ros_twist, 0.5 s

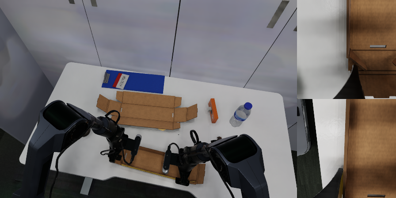R 262 -109 15, 0 9 -100, 100 1 0, 94. L 283 162 47, 1 -1 -100, -100 4 -1, 59. Camera 17 -16 958, 51 10 -85, 19 -98 0

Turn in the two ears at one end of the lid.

right_twist: {linear: {x: 0.000, y: 0.000, z: 0.000}, angular: {x: 0.00, y: 0.00, z: 0.00}}
right_gripper: {position: 0.093}
left_twist: {linear: {x: 0.002, y: -0.001, z: 0.007}, angular: {x: -0.01, y: 0.00, z: 1.88}}
left_gripper: {position: 0.015}
